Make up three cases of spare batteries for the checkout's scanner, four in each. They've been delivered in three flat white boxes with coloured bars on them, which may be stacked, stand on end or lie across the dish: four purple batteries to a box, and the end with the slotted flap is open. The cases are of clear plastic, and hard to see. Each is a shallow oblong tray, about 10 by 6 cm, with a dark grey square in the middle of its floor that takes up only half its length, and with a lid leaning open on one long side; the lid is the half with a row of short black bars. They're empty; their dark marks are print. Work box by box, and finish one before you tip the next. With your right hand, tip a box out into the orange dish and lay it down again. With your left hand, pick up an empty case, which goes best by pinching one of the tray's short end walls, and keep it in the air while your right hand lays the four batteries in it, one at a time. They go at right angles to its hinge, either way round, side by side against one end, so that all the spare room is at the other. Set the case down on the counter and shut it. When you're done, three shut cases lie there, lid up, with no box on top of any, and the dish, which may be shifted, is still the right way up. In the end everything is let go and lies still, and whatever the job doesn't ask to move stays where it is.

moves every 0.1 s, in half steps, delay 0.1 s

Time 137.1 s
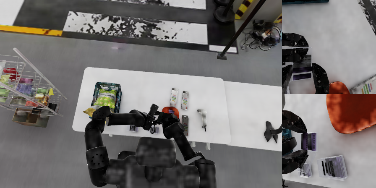C568 R521849341443578525459499409048e583780248 L510847347496588548588526461002e440750306

R504502501
hold
hold
hold
R500500500500500500514
R500500500500500500508
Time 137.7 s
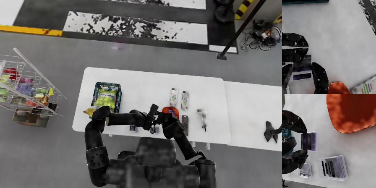C568 R521850341444579525459500409050e585780249 L510847347496588548588526461002e440750306

R500500500500500500505
hold
hold
hold
R515488493
R530476486
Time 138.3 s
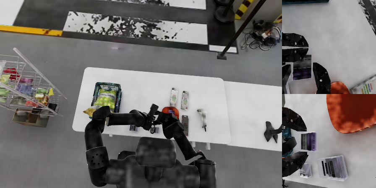C568 R522849341444579525459500409056e587779247 L510847347496588548588526461002e440750306

R566492472500498500500
R591510461500496498500
R588520478504480487500
R559514500509462480500
R547510522513446471500
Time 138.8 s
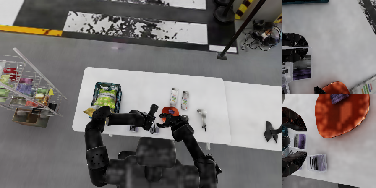C568 R538849336446582519474505404056e598775247 L510847347496588548588526461002e440750306

R548510528514438467500
R549508534518432464500
R551510535518428462500
R551510535516428463500
R553510537518430462500
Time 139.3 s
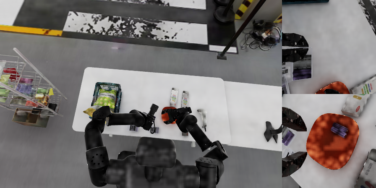C568 R550852343467594504539518409056e605767265 L510847347496588548588526461002e440750306

R553510535518430462504
R551508534516430463500
R544506533514436467500
R538504530513442471500
R531504523512452476500
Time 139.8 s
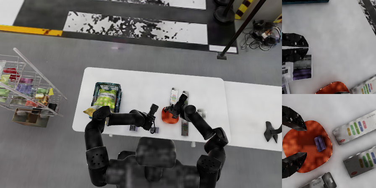C568 R562855350494600507587508451060e605758279 L510847347496588548588526461002e440750306

R524504520509462480500
R512504512506474487500
R508500509504484491500
R503500504501492496500
hold
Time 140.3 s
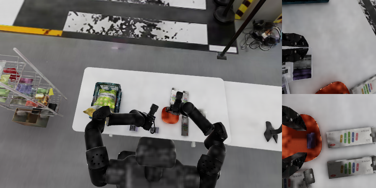C568 R567855353504599511595500470060e604755284 L510847347496588548588526461002e440750306

hold
R496500501
R496500501
hold
hold
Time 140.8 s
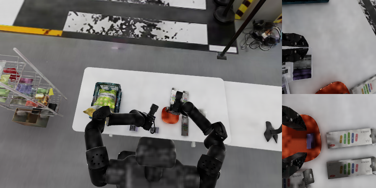C568 R566855354503599511595500470060e603755284 L510847347496588548588526461002e440750306

hold
R500516500
R500530498
R499536496
R501534496
R501530496
R501526496
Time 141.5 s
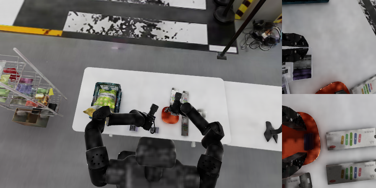C568 R566862354503599512596500471060e601756285 L510847347496588548588526461002e440750306

R501516496500502500484
R502508498500502500484
R502504498500502500488
R502502498500500500495
hold
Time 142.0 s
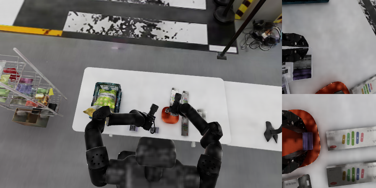C568 R566864354503599512595500470049e600756285 L510847347496588548588526461002e440750306

hold
R502480498500500500506
R502458498
R488446500497514507500
R473446497495528515500
R457464489492544524500
R450482483489556528500
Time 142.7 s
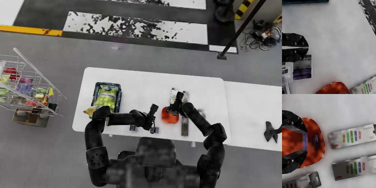C568 R562853352496600507588507452049e604758281 L510847347496588548588526461002e440750306

R440490474484566533500
R432488474482572538500
R428488474485574539500
R428488472483574540500
R428488472483574540500
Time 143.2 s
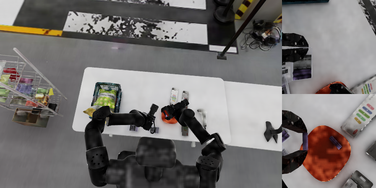C568 R546851346467594505536517408049e602767268 L510847347496588548588526461002e440750306

R428486474483574540500
R432486474484568537500
R437486475486564535500
R445488479487556531500e441536431
R454490482489546526500e445528443
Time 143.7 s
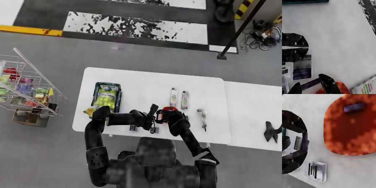C568 R530848341447582520473506404049e592777252 L510847347496588548588526461002e440750306

R449492501493530516500
R438492515496516509500
R449500519499506504500
R470512514
R491510508e509496517
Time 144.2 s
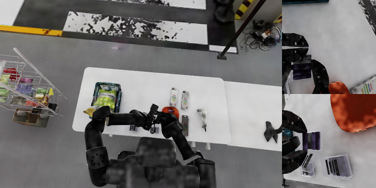C568 R519849342444579525459499409049e582780249 L510847347496588548588526461002e440750306

R495500505e514496512
R503498504
R498496502
hold
R500498502
R500498502
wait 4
R500500500500500502514
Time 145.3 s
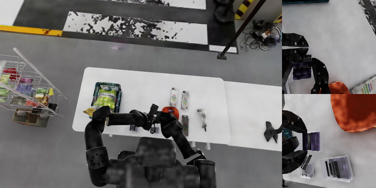C568 R519849343444579525459499409049e583780251 L510847347496588548588526461002e440750306

R500500500500500500508
R502502502500500500505
hold
hold
hold
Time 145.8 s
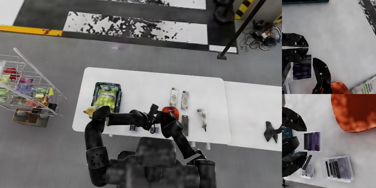C568 R518849343443579525459499409056e584780250 L510847347496588548588526461002e440750306

R517488493
R532476486
R568492471
R590512459502498500500
R592526471504482489500
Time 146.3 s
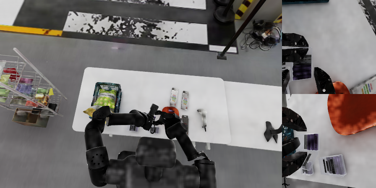C568 R530847338443578525460500408056e591778248 L510847347496588548588526461002e440750306

R573522489507466481500
R558512516511450474500
R550510528515440469500
R550510540518432464500
R550512540518428462500
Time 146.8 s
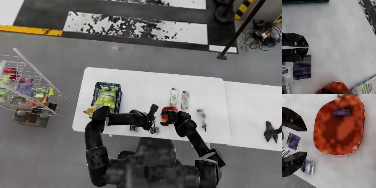C568 R545851340455589510507514401056e603771256 L510847347496588548588526461002e440750306

R553510543517428460500
R553510543517428460500
R552510541517428460504
R554510541516428463500
R546508539514432467500
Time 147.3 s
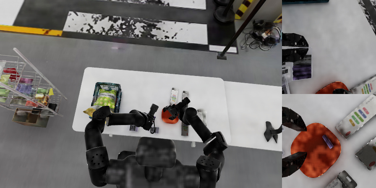C568 R558854350484599504571514431059e605761276 L510847347496588548588526461002e440750306

R541506537514440467500
R531504527511452474500
R522504520509460480500
R519504515506472487500
R510502508503482491500
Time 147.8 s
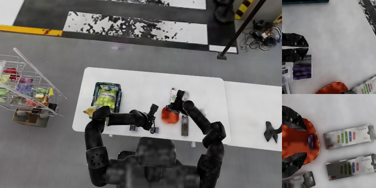C568 R566855357502599511594502466060e602755286 L510847347496588548588526461002e440750306

R503500504501492496500
hold
hold
hold
R498516500500496498500
R498530500500494500500
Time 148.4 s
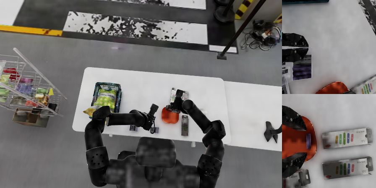C568 R567856358503599512595500470060e601754287 L510847347496588548588526461002e440750306

R500536498500494500495
R504532499500498498495
R500528498
R500524498
R504514499500500500489
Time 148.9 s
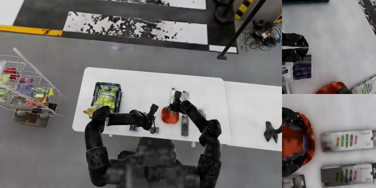C568 R566863358503599512596500473056e597755289 L510847347496588548588526461002e440750306

R502504500500500500489
R502500500500500500491
hold
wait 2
R502480500500500498506
R502458500
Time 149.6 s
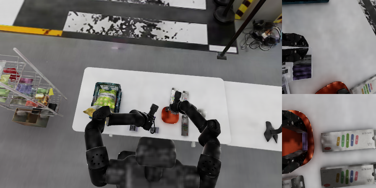C568 R567863357504599512596499473048e598755288 L510847347496588548588526461002e440750306

R483446497497514509500
R470446491495528517500
R456468482490544524500
R445484475487558529500
R435492469484568535500
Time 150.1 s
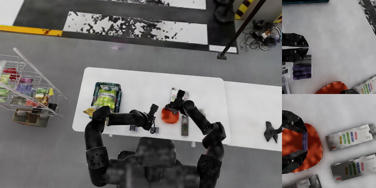C568 R559852355492599506582510444048e602758282 L510847347496588548588526461002e440750306

R429492466482572538500
R431492466480574538500
R425490465481574540500
R424488463483574540500
R425488465483574540500
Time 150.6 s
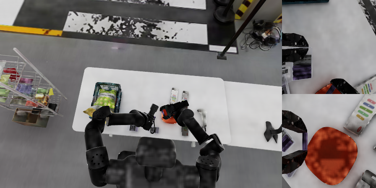C568 R542849348462592507523517404048e599769267 L510847347496588548588526461002e440750306

R427488464482572538500e448554414
R431488468482568536500e438548414
R442490472485556531500
R455492476489546526500
R448494495493530518500
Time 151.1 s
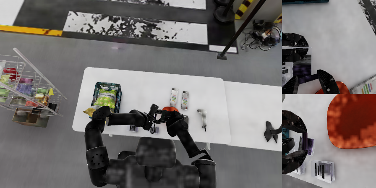C568 R527847341445581522466503406048e588778251 L510847347496588548588526461002e440750306

R435496510496518509500
R448502515499508504500
R467512510e501496526
R491514504e516494520
R502506502
